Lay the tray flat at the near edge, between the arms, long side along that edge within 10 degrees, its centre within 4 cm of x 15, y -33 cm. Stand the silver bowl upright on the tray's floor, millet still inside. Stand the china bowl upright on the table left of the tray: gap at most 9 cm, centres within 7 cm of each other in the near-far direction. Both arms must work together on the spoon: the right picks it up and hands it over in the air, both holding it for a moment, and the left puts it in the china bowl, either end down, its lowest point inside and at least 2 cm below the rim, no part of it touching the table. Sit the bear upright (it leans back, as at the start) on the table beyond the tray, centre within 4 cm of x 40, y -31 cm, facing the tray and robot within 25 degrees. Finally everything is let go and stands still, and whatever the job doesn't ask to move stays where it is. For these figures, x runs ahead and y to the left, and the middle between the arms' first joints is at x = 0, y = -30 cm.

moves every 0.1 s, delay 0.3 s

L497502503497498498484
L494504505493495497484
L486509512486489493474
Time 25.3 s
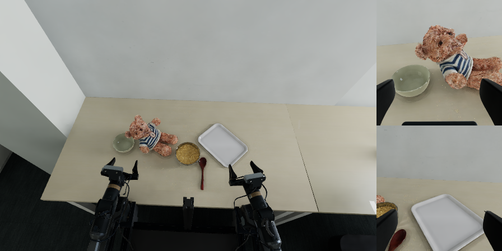C556 R562712337479515597598509520100 L428717343509527596599507489100

L479510518481484490481
L472514527475479485472
L467517532472476482480
L463521537470475479480
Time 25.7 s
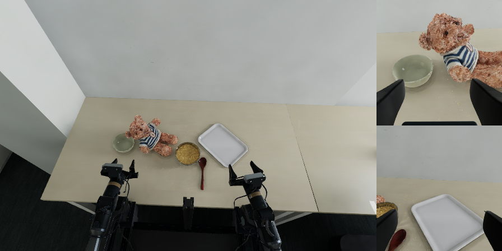C556 R562712337479515597598509520100 L425721345503539592600503496072

L461524539470475477489
L460528541470476475494
L460533540470476473500
L464533536473479474500
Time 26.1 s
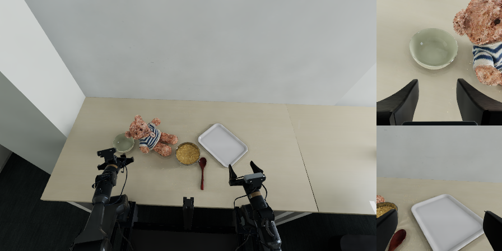C556 R562712337479515597598509520100 L413728357489572568595487528039

L469532531475480475500
L478524522482485480500
L485518514487489485500
L494511506492494491500
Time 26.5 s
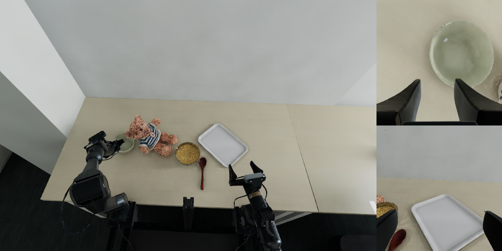C556 R562712337479515597598509520100 L400739371498592538580478556038

L499505502496497495500
L501502501498498497500
hold
hold
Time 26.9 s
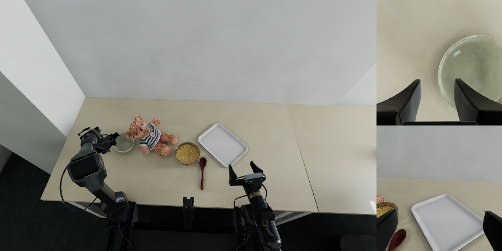C556 R562712337479515597598509520100 L397743374505596528573477565038

hold
hold
hold
hold
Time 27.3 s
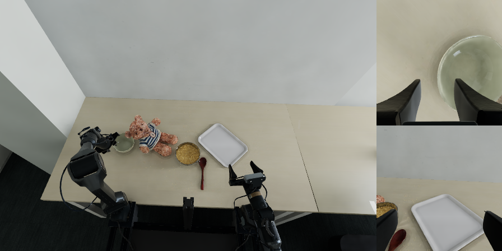C556 R562712337479515597598509520100 L397743374506596528572477565038

hold
hold
hold
L501503501
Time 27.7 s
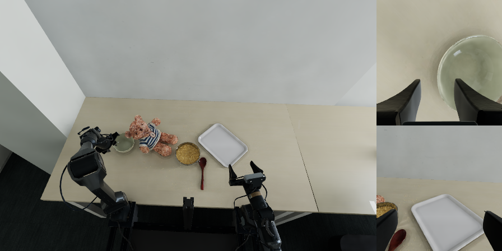C556 R562712337479515597598509520100 L397743374507596527571477566038

L502506503
L503512506
L504517509
L505520510
L506521509
L505518506
L504514504
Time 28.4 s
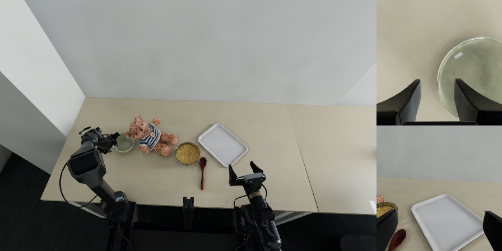C556 R562712337479515597598509520100 L397747376507596526571476567038

L504509502
L503505501
L503504500500502501462
L503503499500502501462
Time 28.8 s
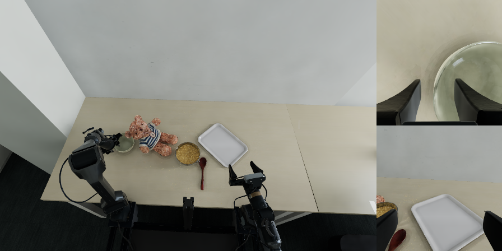C556 R562712337479515597598509520100 L398752378507596527569476568038

L503503499500502501476
L503502499501502501494
L502502499
L502502499
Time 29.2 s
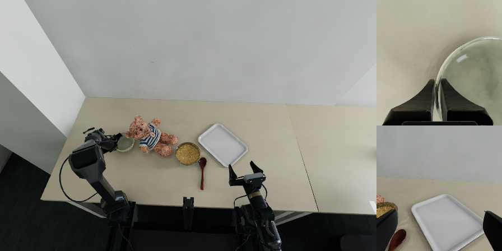C556 R562712337479515597598509520100 L398753378507596526570476568006

L502502499
L502498499
L502495498
L502486498
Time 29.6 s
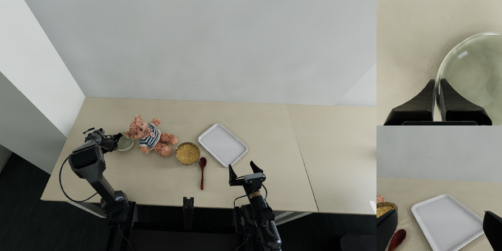C556 R562712337479515597598509520100 L398753378507596527570476567005

L502478499
L501470500
L499465503
L498469504502501502496
L498475503502501502496
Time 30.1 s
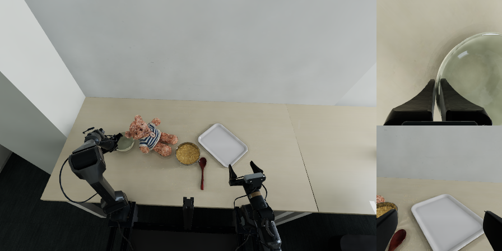C556 R562712337479515597598509520100 L399751377509596525570476567005

L499483502502501502496
L499488502502501502496
L499491503503501503496
L498491504503501503496
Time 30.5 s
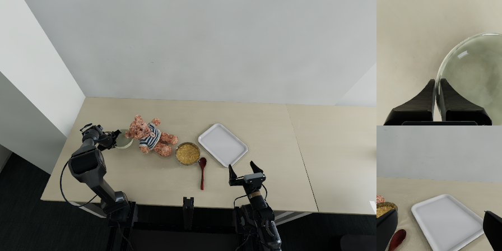C556 R562712337479515597598509520100 L399744377509597524570476567005

L498491504503501503496
L497491504503501503496
L498492504503501503496
L498491504503501503496
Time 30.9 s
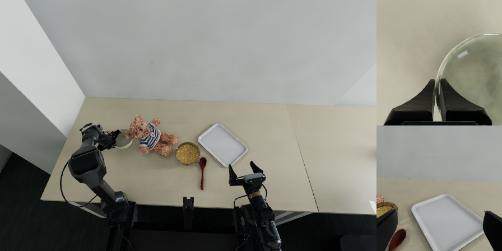C556 R562712337479515597598509520100 L399743377509597524570477568005

L498491504503501503496
L498491504503501503496
L498491504503501502496
L498491505503501502496
L498491504503501503496
L499492504503501503496
L499492504503501502496
L498492504503501502496
L499492504503501503496
L499492504503501503496
L498492504503501502496
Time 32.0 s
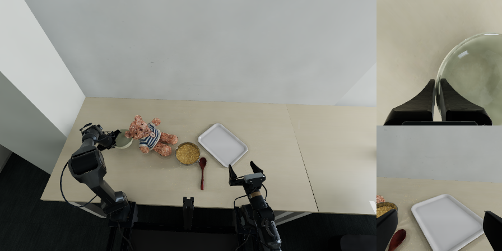C556 R562712337479515597598509520100 L399743377509597524570477568005

L499492504503502502496
L499492504503502503496
L499492504503501502496
L499492504503501502496
L499492504503502503496
L499492504503501503496
R497504501496499500484 L496491497503501503496
R493507502491497500484 L494491489503501504496
R485517504480495499474 L494492470502504504496
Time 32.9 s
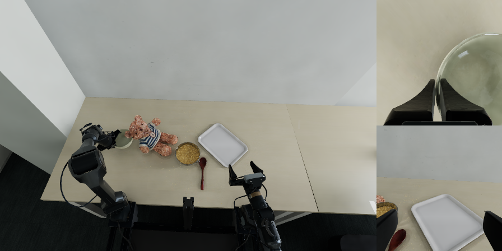C556 R562712337479515597598509520100 L399743377509597524569477568005

R477523506471492499482 L495494454501506504496
R469531508462490498473 L506494441501511504496
R477522506472493499481 L509494458501509503496
R487511503485496499490 L508495479502506502496
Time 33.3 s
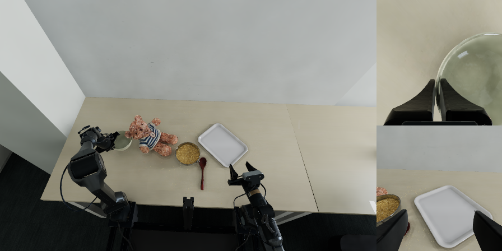C556 R558717338474532591597513522067 L397742369507597524571478567005

R495503501495499500500 L503496496502503501496
R497501501 L500496501503501501496
R498500501 L499496502503501501496
R498499501 L499496502
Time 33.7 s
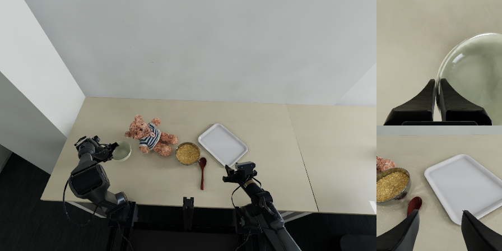C556 R553722340469551580595518525048 L399741358508597522576479562005

R499499502 L500496501
R499499502 L500496501
R499499502 L500496501
R499499502 L500496501
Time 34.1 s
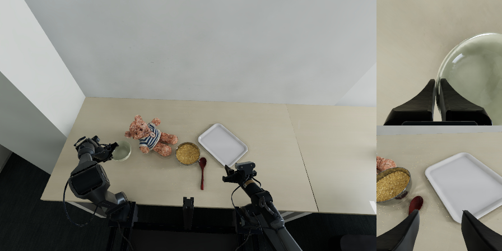C556 R553723340469552580595519525048 L399741358509597523576479561005

R499499502 L500496501
R499498502 L500497501
R499498502 L499499501
R499498501
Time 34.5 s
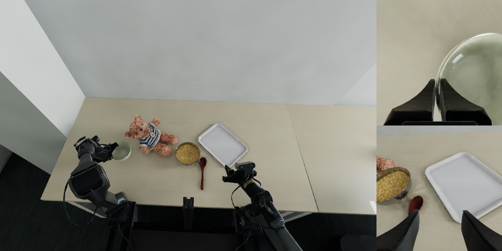C556 R553723340469552580595519524048 L399741358508597524576479561005

R499499501
hold
hold
hold
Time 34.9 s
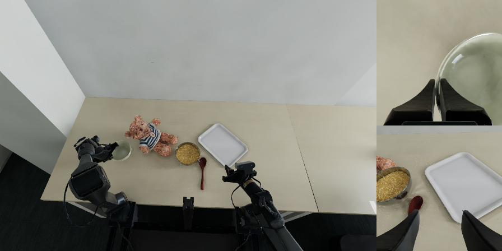C556 R553723340469552580595519525048 L400740358508597524577478560005

hold
R499498501
hold
hold
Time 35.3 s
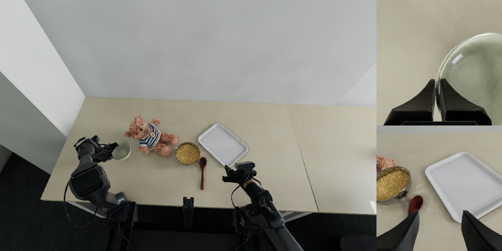C556 R553723340469552579595519525048 L399740358508597525577478560005

hold
hold
R497504500496500500500 L505499492500502500496
R493508501491499499500 L509498485500505501496
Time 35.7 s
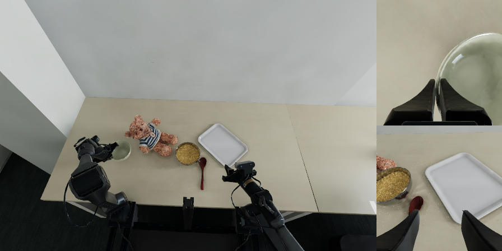C556 R553722340469552579595519525048 L399740358508597525577478560005

R484517501481499497491 L523498469500511500496
R477524501474499496491 L535499457499516500496
R468533501466501493491 L553504452499521499496
R463539501461503490500 L565509453498523498496
R457544499458506486500 L570517465499523497496
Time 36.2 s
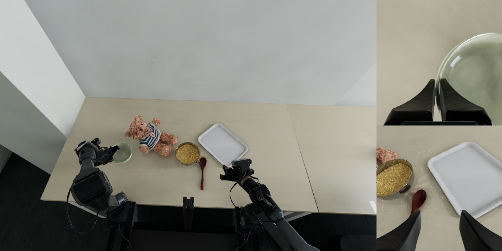C556 R549725341468563571595521524042 L402739353507596527581479555005

R455546497458509483500 L570522475500521496496
R458544495463511482500 L554526485500515497496
R463540493468512482500 L538527494501509498496
R474530493476510486500 L519523500501504499496
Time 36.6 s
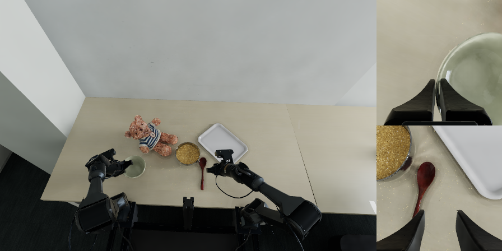C556 R536738343478590537597518513035 L422743338515596523592478532005

R483522492483508489500 L509520502
R492511493490505494500 L503515501
R498505494494503497500 L502511500
R502501494497502498500 L502506499
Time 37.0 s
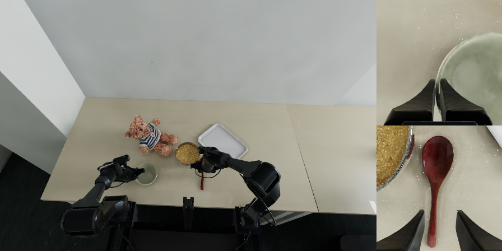C556 R523751343497600506600503499035 L434750335520595523595475522005

R502500495498502499500 L502504498
R502500496 L501504497
R503500496 L501504497
R502500496 L501503497
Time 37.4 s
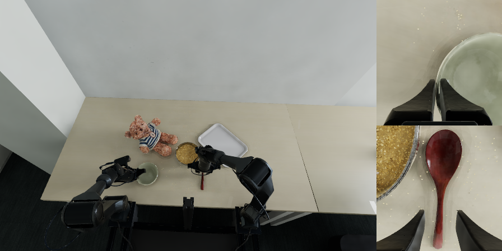C556 R522753343500600501600500496035 L434753336520595524594475522005

R502500496 L501503497
R503500496 L501503497
R503500496 L501504496
R502500496 L501504496
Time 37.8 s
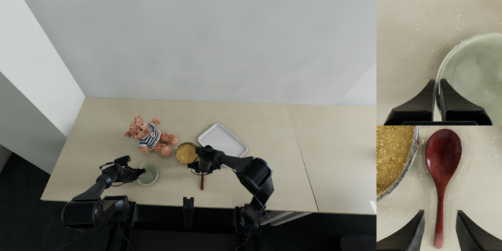C556 R521753343501600501600500496035 L434753336520595524594475522005

R503500496 L501503497
R503500496 L501503497
R503500496 L501504497
R503500496 L501504496
R503500496 L501503496
R502500497 L501503497
R502500497 L501504496
R502500498 L501504496
R501500498 L501504496
L501504496
L501504497
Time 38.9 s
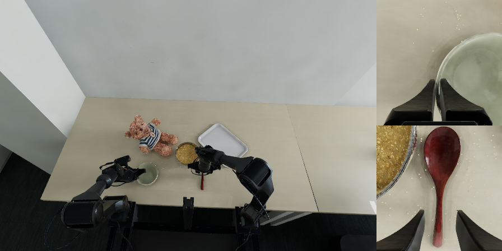C556 R522753342501600500600499495035 L434753336520595524594475522005

L501504496
L501503496
L501503497
L501504496
L501504496
R501503500 L501504496
R500506500 L501504496
R499511500 L501504496
R499516501 L501503497
R498520501 L501502497
R498521502 L501502497
R498519502 L501502497
R498516502 L501502497
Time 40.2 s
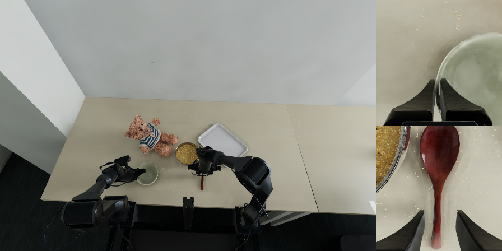C556 R522756342502600499600498495035 L434753336520595524594475522005

R498512501 L500502497
R498509501 L500502497
R499506501 L500502497
R499505501 L500502497
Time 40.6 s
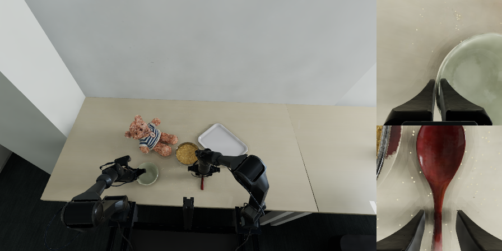C556 R522761342502600499600498495035 L434753336520595524594475521005

R499504501500501500464 L500502497
R499504501500501500464 L500502497
R499503501500500500479 L500502497
R499503501500500500492 L500502497
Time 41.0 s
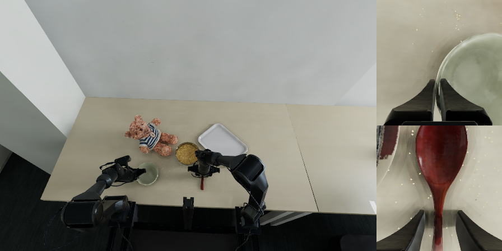C556 R522762342502600499600498495028 L434753336520595524594475521005

R499503501500500500492 L500502497
R499503501500500500492 L500502497
R499499501 L501502497
R499495501 L500502497
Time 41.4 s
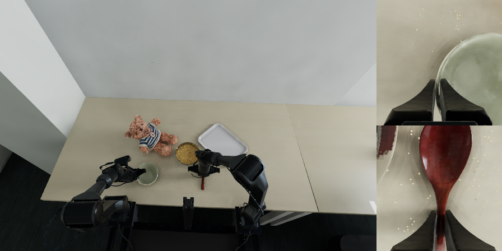C556 R522762342502600499600498494009 L434753336520595524594475521005

R498484501 L500502497
R498474502 L500502497
R497466503 L500502497
R497464503 L500502497
R497470503 L500502497
R497477502 L500502497
R498486502 L500502497
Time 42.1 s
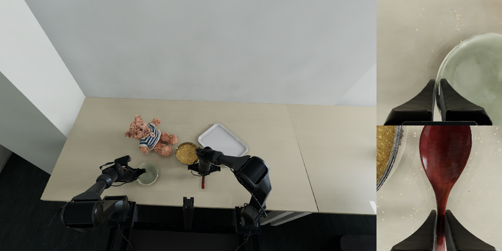C556 R522755342502600498600497494009 L434753336520595524594475521005

R498491502 L500502497
R497494503 L500502497
R497495503 L500502497
R496495503 L500502497
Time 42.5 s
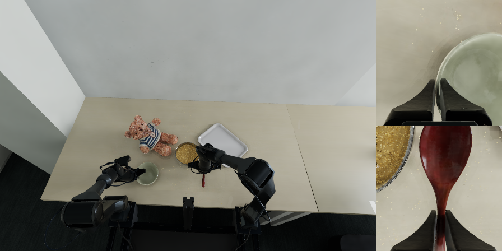C556 R522749341503600498600497494009 L434753336520595524594475521005

R496495503 L500502497
R496495503 L500502497
R496495503 L500502497
R497495503 L500502497
R497496503 L500502497
R498498502 L500502497
R499498501 L500502497
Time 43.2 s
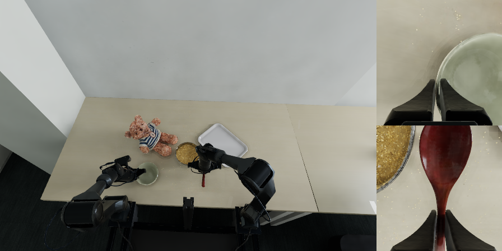C556 R522749342502600498600497494009 L434753336520595524594475521005

L500502497
L500502497
L500502497
L500502497
R502495507503503503492 L500502497498500500528
R504491512505506506492 L500502497498500500528
R506480527511513510492 L500501497499500500520
R509473539515519513492 L500499498
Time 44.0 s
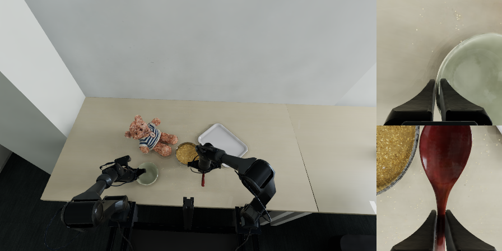C556 R522748342502600499600498494009 L434753336520595524594475521008

R504466554521523515492 L498492497
R500463565525524515492 L497485495
R487464570527524517492 L498476496499507503500
R475464572529524519492 L498470498499514506500
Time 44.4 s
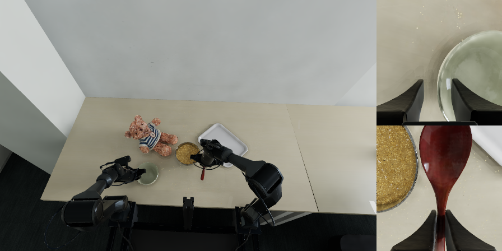C556 R523740350492599511597510480009 L434753336520595523594475522031

R465468559525522521492 L502472502500526510500
R459473547521519522492 L508476504500536513500
R463480527514513520492 L513480507501543516505
R470484514509508517492 L515484509501548519505
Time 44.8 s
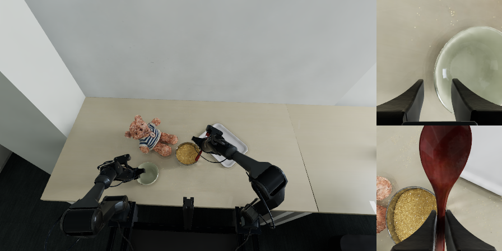C556 R520729371483589543585535460009 L434747334519596520597478514031

R482491507505503510492 L516487510501549520500
R490496504503501504492 L517488510501550521500
R494499503 L519487511502549521500
R496501503 L520487512503549522500
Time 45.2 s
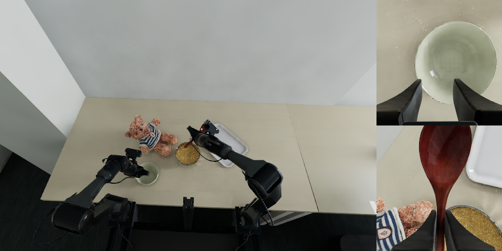C556 R510723380475576559568558454009 L440741337512598515594493467036

R497501502 L520487513505549523505
R497502502 L521487514505549523505
R497502502 L521487515506548524500
R497502502 L522487515506547524500
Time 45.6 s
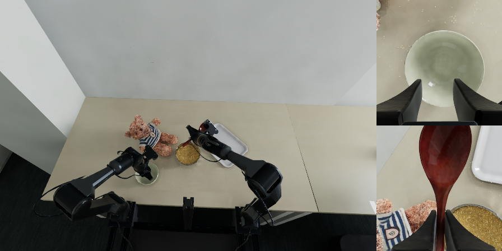C556 R509722380474575561565560454009 L447738340498599514562512422037

R497502502 L522486515507547525500
R498502502 L523486516508547525500
R498502502 L523485517509547526505
R498502502 L524484517509546526505
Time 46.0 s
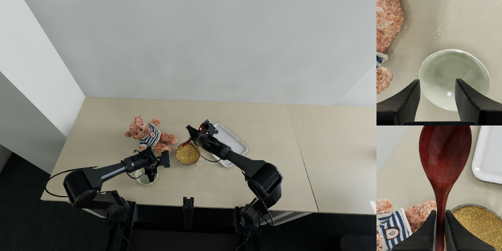C556 R509722380474575561565560454009 L456735343486596525507526404040

R498502502 L525483518510546527500
R498502502 L527483518510546527500
R498502503 L528482518511545528500
R498502502 L528482518511545528500
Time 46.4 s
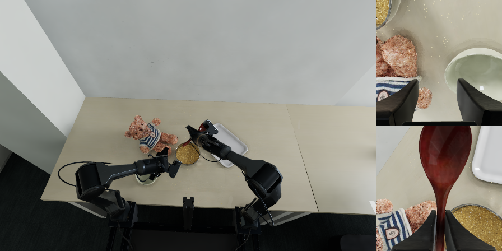C556 R509722380474575561565560454009 L465733347480588543451529418044

R498501502 L528482518512544529500
R498500502 L529482518512544529500
R498500501 L531482519513544530500
R498500501 L533482520513544530500
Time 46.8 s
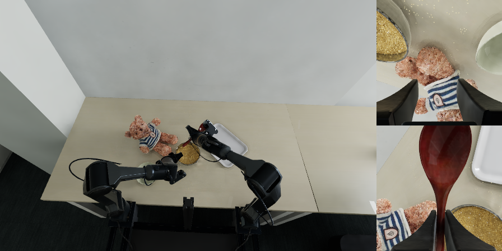C556 R509722380474575561566560454009 L475730351483578561411514457045

R498499501 L533483521513543531500
R498499501 L533484521514542532500
R498499501 L530485521514539531500
R498500501 L527486520514536530500
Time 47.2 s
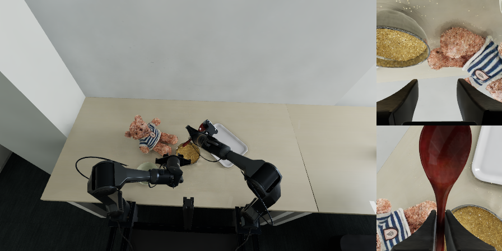C556 R509722380475575561566560454009 L484726356494566575401486505045

R498499501 L519489517511527524500
R498499501 L512492515509519518500
R498499501 L505494511506510511500
R498499501 L501494507504505506500
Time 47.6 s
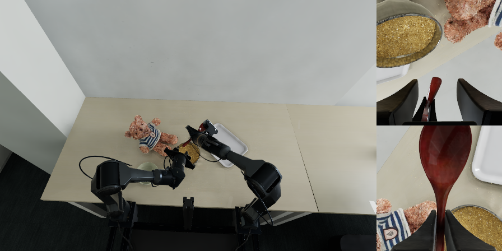C556 R509722380475575561566560454009 L494724361510556582421454540045

R498499501 L499495505503502503500
L498494505503501501500
L498494505503500501500
L497494505503500501500
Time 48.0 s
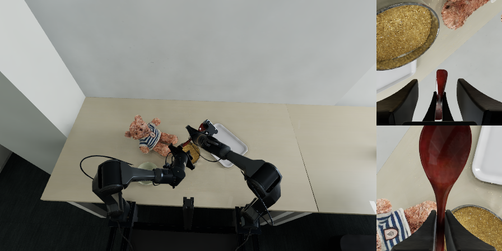C556 R509722381474575561566560455009 L497723362514554583432444548045

L497494504503500501500
L497494504503500501500
L497494504503500501500
L497494505503500501500
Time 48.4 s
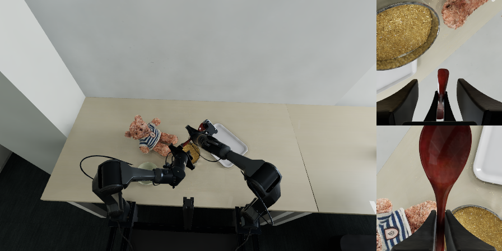C556 R508722381474575561566560455009 L497723363515554583433444548045

L497494505
L497495504
L497495503
L497495503
L498495503
L497495503
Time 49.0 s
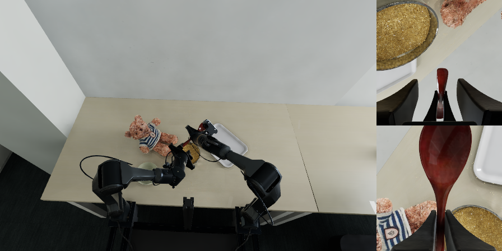C556 R508722381474575561567560455009 L497723363515553584433443548045

L498495503
L498495503
L497495503
L498495503
L498495503
L498495503
L498495503
L498495503
L497496503
L497496503
L498497502
L498497501
L498497501
L499499505
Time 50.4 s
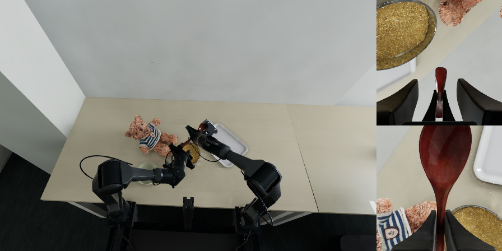C556 R508722381474575561567560455009 L497723363515552584434442548045

L499501509
L501505516
L504509521
L507510522
L508510521
L507507516
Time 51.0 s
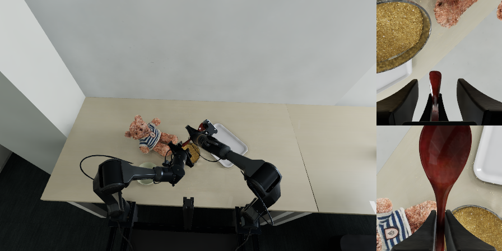C556 R508722381474575561567560455009 L496724367513551585434441546045

L507505512
L506502506500500498460
L505500503500500498460
L504499501500500498469
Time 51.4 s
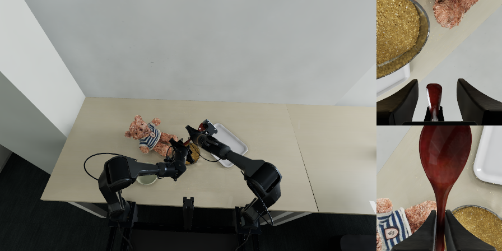C556 R508722381474575561567560455009 L497727373513552585434441546045

R501502500 L503498502500500498486
R501502500 L503498502500500498486
L503498502500500499486
L503498502
